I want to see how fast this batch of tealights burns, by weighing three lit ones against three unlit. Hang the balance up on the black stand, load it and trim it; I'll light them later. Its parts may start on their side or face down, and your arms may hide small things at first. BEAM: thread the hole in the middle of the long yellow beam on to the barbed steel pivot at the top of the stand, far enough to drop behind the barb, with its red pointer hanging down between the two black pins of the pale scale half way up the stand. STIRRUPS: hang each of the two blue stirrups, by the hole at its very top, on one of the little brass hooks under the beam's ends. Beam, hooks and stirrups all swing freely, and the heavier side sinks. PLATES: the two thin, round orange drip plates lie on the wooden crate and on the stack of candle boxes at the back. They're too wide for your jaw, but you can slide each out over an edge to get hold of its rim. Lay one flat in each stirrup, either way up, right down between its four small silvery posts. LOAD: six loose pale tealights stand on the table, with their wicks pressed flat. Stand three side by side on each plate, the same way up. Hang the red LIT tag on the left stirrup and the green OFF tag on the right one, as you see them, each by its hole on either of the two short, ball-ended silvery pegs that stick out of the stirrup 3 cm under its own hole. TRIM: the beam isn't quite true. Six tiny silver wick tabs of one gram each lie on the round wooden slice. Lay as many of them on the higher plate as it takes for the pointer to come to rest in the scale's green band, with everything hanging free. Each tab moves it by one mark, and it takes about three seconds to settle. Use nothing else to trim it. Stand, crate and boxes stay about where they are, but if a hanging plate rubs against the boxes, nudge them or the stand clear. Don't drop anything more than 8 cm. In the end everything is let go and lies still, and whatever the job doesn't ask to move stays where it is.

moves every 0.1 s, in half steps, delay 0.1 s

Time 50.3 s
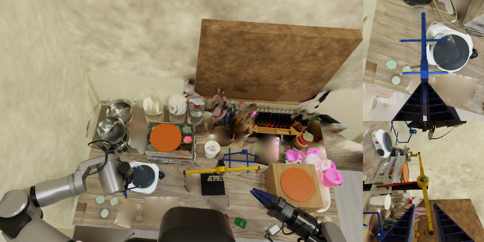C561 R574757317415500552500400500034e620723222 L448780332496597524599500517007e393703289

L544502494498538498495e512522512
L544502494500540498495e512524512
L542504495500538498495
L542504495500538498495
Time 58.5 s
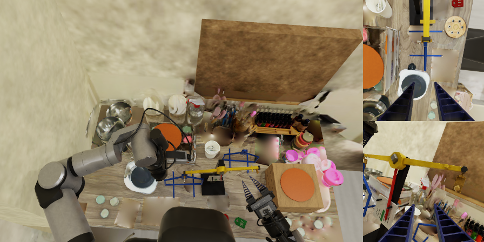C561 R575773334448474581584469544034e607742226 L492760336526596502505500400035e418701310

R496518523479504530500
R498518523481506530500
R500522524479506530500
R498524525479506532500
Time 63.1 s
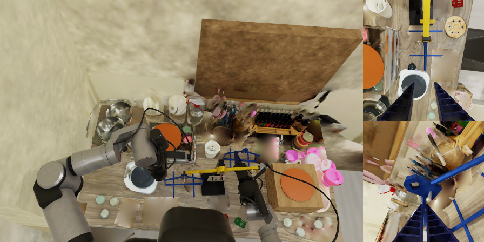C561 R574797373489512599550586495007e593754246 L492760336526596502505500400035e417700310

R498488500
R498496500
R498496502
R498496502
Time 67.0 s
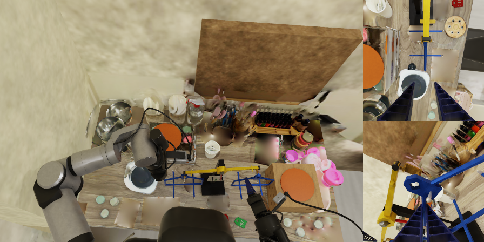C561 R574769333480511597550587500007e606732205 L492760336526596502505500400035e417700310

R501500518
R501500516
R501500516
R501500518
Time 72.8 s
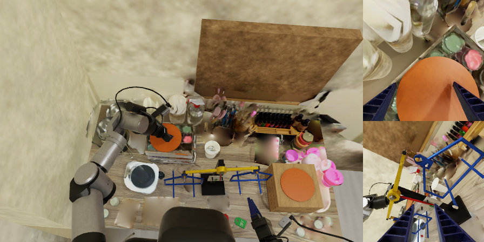C561 R576770312480511597550587500036e607716195 L491788396546582533568491427100e436718313

L512502474
L514504465
L516504463
L516504463
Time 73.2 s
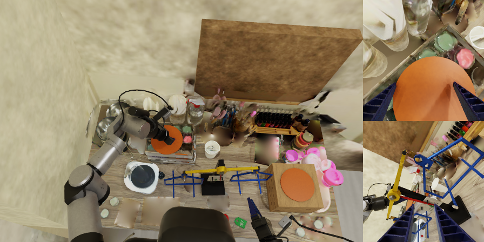C561 R576770312480511597550587500036e607716195 L494787390546582533568491428100e432720311

L516502465
L515502467
L515504467
L507484481
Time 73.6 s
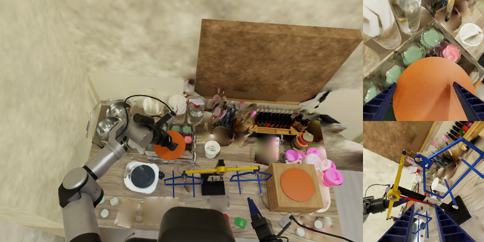C561 R576770312480511597550587500036e607716195 L497787384546582533568491427100e427720309

L501462492500500498500
L494456475496494487496
L491462451492490475500
L488480433489488473481
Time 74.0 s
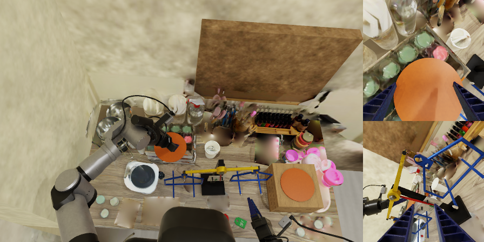C561 R576770312480511597550587500036e607716195 L496780378553579533570482431098e420720306

L492486428489486473482e433530443
L496492444493492481490e454528455
L492498444495490481481
L491496437492486477482
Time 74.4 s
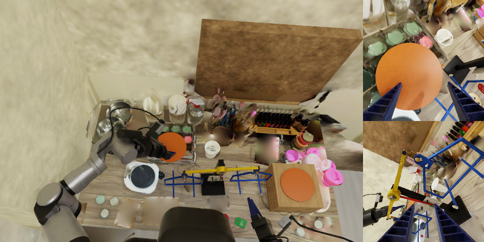C561 R576770312480511597550587500036e607716195 L495777366562570534571466438074e408724296

L490502443493490483489
L490504455492488479484
L485508458493482473485
L478520465491480469480
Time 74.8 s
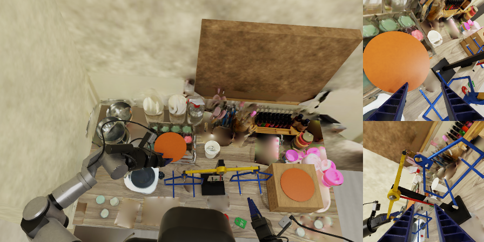C561 R576770312480511597550587500036e607716195 L493778356570561537570451448051e400728285

L481520475491482469487
L482520489489482470486
L486518492486482468491
L487516496486482468495
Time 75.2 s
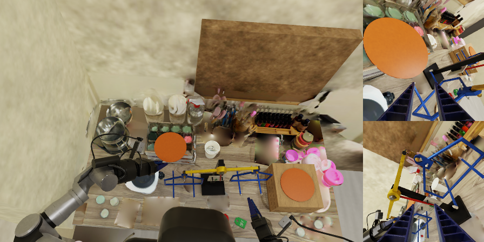C561 R576770312480511597550587500036e607716195 L490780352578547542562432460032e397734273

L489516496486484468500
L491516497487484470500
L493516497485482470500
L496514499486484468500
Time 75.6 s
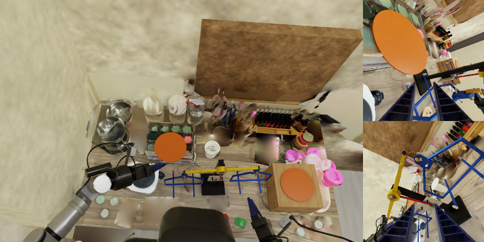C561 R576770312480511597550587500036e607716195 L489782352582532547548416474031e401744264

L494516499486484468500e549556455
L494518503486482468500
L494518503486484468500
L497518505486484468500
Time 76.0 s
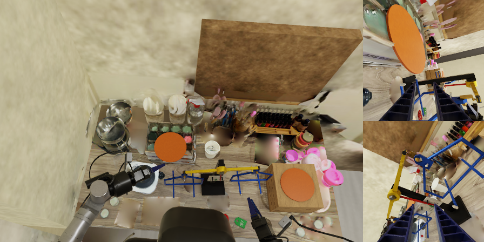C561 R576770312480511597550587500036e607716195 L490784352583516554528405486031e411753256

L497518509487484470500
L501514504491490481500
L499512504494492487500
L501508506493492485500
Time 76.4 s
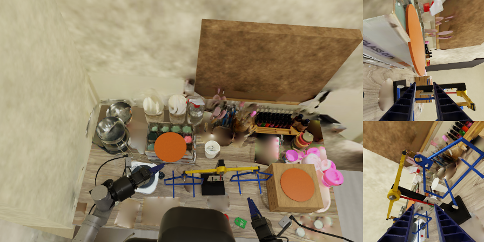C561 R576770312480511597550587500036e607716195 L490786353580507560514401494031e419758253

L503512506491492481500
L501510504494494487500
L501508504496494490500
L501506506496494489500
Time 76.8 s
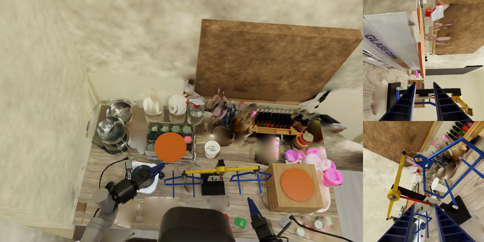C561 R576770312480511597550587500036e607716195 L490788354577502564504400498031e423760252

L503506504497496492500
hold
hold
hold
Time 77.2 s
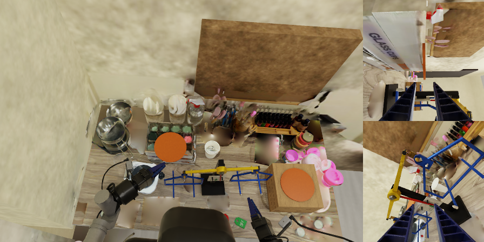C561 R576770312480511597550587500036e607716195 L490789355576500565500400500031e426761252

L509500507
L519500513
L523500518
L525502518
L523502516
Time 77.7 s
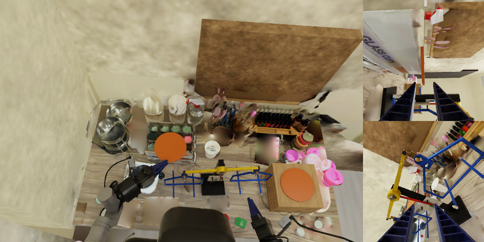C561 R576770312480511597550587500036e607716195 L494788358576500565500400500031e427762255

L521502515
L512502508500502500469
L506502501500502500469
L502502498498500500482
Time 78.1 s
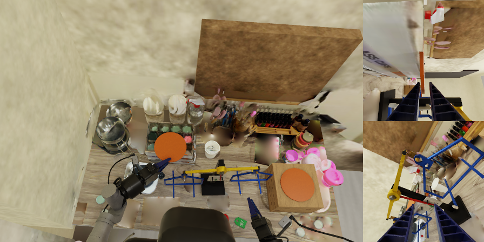C561 R576770312480511597550587500036e607716195 L497788360576500565500400500004e429762257

hold
L502488498
L500476498
L502468498e471490497
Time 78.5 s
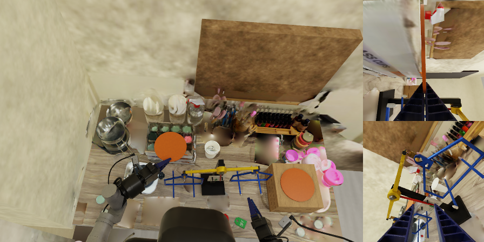C561 R576770312480511597550587500036e607716195 L497786361576500565500400501004e428761257

L501470496e473490499
L503484495
L504496497
hold
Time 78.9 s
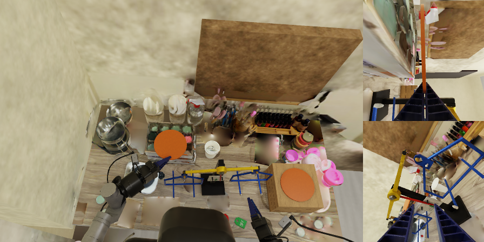C561 R576770312480511597550587500036e607716195 L497782360576500565500400500004e424760256

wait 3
L488494480
L477484459502500498498
L470478446
L470472442502500498498
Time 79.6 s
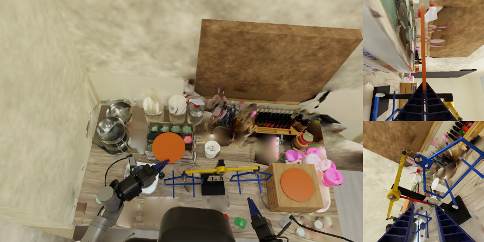C561 R576770312480511597550587500036e607716195 L494780354576499565499400500004e421759250

L467470441504500497498
L479482463
L483484460
L478476445
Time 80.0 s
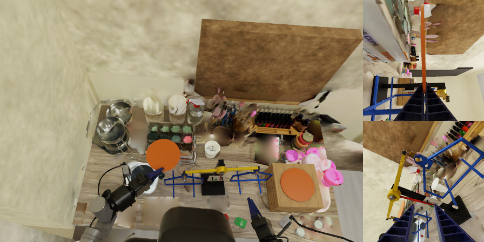C561 R576770312480511597550587500036e607716195 L489776344576498565498400498004e417757239

L472476434
L482482456e500488451
L492490455e509490450
L496490440
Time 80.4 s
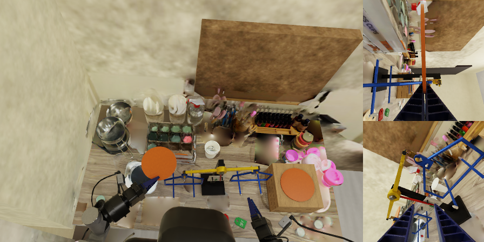C561 R576770312480511597550587500036e607716195 L485772333576498565498400498004e415753228

L495494426
L496494454
L500498455
L506500440
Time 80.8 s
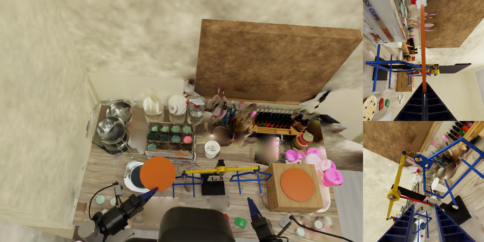C561 R576770312480511597550587500036e607716195 L485772322576498565499400498004e418749217

L507504426
L504502453
L511508456
L519512444500498500498
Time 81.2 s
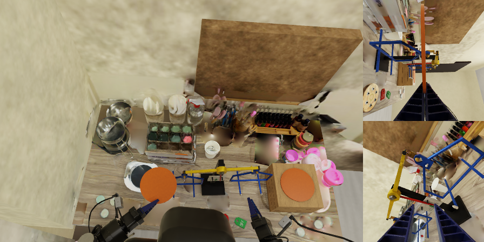C561 R576770312480511597550587500036e607716195 L486773310576498565499400498004e421745208

L523518431
L515510457
L525522471
L540536471
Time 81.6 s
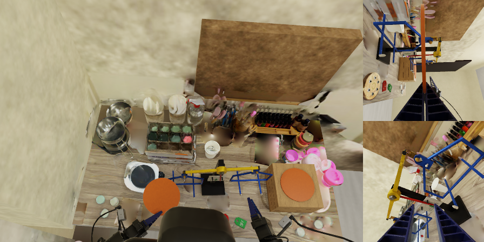C561 R576770312480511597550587500036e607716195 L490777301575498566499400498004e427743202

L551544465498500500498
L531528478
L533530494e508512509
L543542503e516524520
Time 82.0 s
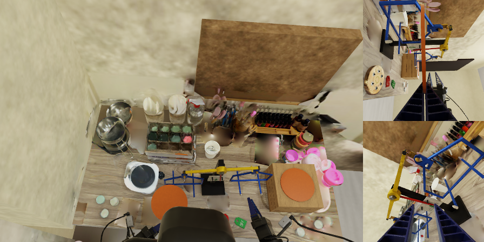C561 R576770312480511597550587500036e607716195 L498784296575499566500400498004e433745201

L555548503498500500498
L535530504
L531526517
L536534530
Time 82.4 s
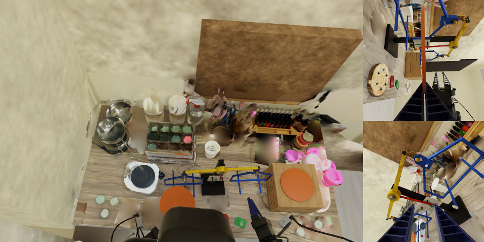C561 R576770312480511597550587500036e607716195 L506792298575500566500400499004e437749206

L530526545
L517514550e489528544
L506504533e483516529
L506504525
